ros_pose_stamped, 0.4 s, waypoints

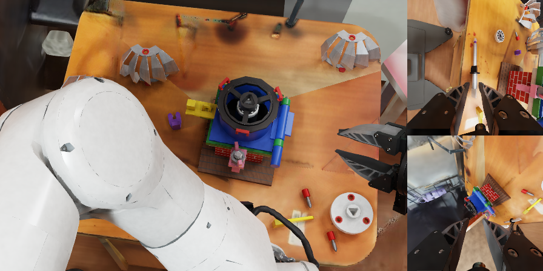R 385 -185 193, 51 75 -42, -62 -2 -79, 30. L 293 -31 40, 49 15 -86, 87 -4 49, 20. Camera 95 19 924, 39 -1 -92, -2 -100 0
right_pose: {position: {x: 0.3845, y: -0.1850, z: 0.1931}, orientation: {x: -0.713, y: 0.447, z: -0.020, w: 0.540}}
right_gripper: {position: 0.0302}
left_pose: {position: {x: 0.2929, y: -0.0313, z: 0.0399}, orientation: {x: 0.682, y: 0.683, z: 0.232, w: 0.124}}
left_gripper: {position: 0.0199}

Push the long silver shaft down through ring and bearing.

right_pose: {position: {x: 0.3846, y: -0.1849, z: 0.1931}, orientation: {x: -0.713, y: 0.447, z: -0.019, w: 0.540}}
right_gripper: {position: 0.0307}
left_pose: {position: {x: 0.3060, y: -0.0272, z: 0.0194}, orientation: {x: 0.680, y: 0.686, z: 0.230, w: 0.120}}
left_gripper: {position: 0.0195}
